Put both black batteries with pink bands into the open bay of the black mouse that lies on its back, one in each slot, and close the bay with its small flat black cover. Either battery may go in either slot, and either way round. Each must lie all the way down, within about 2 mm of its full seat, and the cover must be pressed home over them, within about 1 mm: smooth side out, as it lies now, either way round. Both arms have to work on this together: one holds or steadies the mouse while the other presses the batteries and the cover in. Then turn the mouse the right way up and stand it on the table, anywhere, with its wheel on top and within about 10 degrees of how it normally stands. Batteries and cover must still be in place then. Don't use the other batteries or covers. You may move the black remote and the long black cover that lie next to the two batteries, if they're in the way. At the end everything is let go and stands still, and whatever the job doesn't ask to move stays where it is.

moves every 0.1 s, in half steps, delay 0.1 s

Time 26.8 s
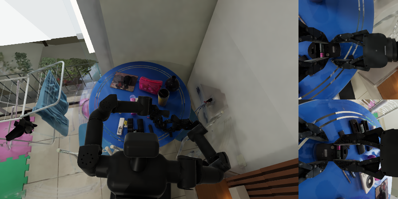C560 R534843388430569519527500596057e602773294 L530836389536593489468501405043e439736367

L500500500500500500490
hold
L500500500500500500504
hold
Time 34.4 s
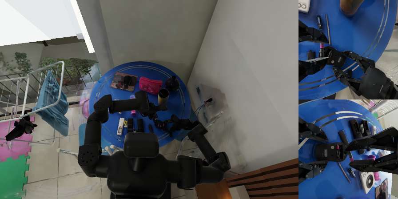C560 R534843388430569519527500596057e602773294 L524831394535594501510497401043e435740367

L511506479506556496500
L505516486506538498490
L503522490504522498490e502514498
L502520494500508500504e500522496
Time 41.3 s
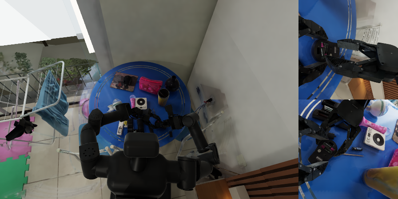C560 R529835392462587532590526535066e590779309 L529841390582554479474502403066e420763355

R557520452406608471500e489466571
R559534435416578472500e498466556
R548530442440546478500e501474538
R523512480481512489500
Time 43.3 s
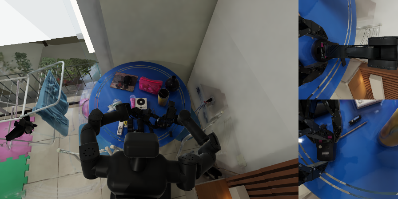C560 R535840388486599507595516475066e592770320 L529841390582554479474502403066e420763355

R504520498e509486507
R506516496e513482507
R506510496
R506510496
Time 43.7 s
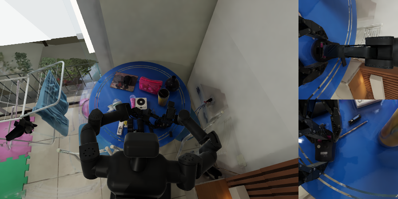C560 R534842388485599507595516475067e593768321 L528841390582554480474502403066e420763355

R506510496
R506510496
R506510496
R506510496
R506510496
R506510496
R506504496
R506498496
R508484495
R506472500
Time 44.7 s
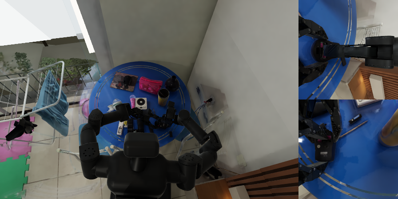C560 R535841387486599506596515475067e594767321 L529841389582554479474502403066e420763355

R504470504e519470511
R502476504e519466511
R516486493499486492500
R521492480497474488500
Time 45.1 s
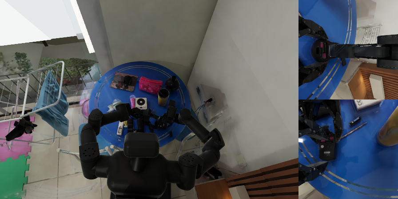C560 R536836387487599506596514476066e597763323 L529841389582554479474502403066e420763355

R536494467497464484500
R545492457495458480500
R548496448495470484469e532456498
R548502446499482492469e543454481
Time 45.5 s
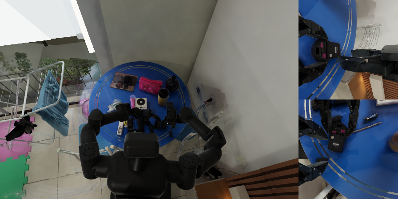C560 R543835379497600500600503501063e599759324 L529841389582554479474502403066e420763355

R545518461500492494477
R526536472500498498492
R509534483
R505526492
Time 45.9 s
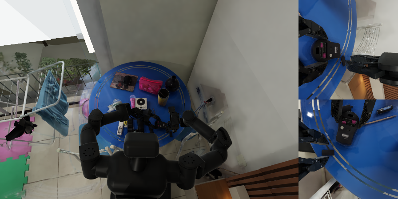C560 R549839372500600501600500507036e604754320 L529841389582554479474502403066e420763355

R500514500
R498506498e498494506
R498502498e500492506
hold
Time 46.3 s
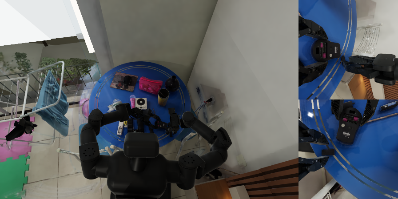C560 R550841371500600500600500507036e604755320 L529841389582554479474502403066e420763355

hold
hold
hold
hold
hold
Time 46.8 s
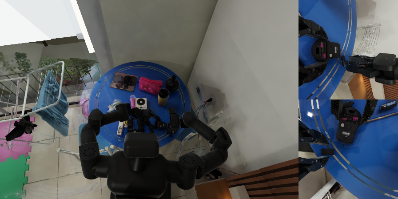C560 R550841372500600500600500506036e604754320 L529841389582554479474502403066e420763355

R500506498
R500510496500498500500
R502522496
R502530496
R500530494
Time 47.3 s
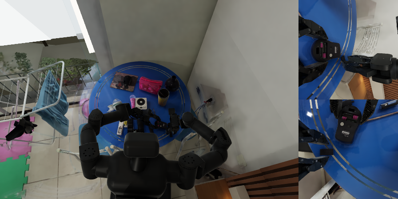C560 R550844372500600501600500507036e604755320 L529841389582554479474502403066e420763355

R500524494
R500514496
R500506498
hold
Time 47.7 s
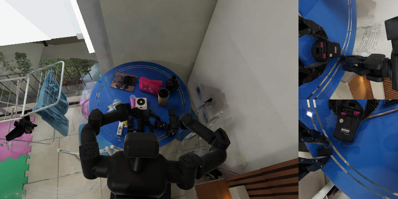C560 R550848371500600501600500507036e603756320 L529841389582554479474502403066e420763355

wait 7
R500500498498498498495
R500496500498498498495
R500496500500498500476
R502498500500498500478
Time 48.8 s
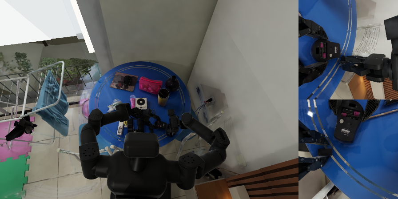C560 R550847371500600500600500507030e603756320 L529841389582554479474502403066e420763355

R502500500500498500485
R502500500500500500492
R502500500500500498492
R502500500500500498492
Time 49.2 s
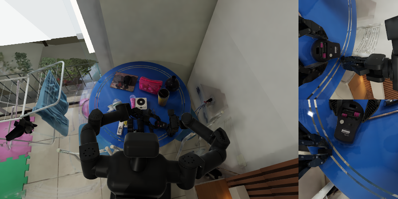C560 R550847371500600500600500508021e603756320 L529841389582554479474502403066e420763355

hold
hold
R498490500
R500482500
R496456506
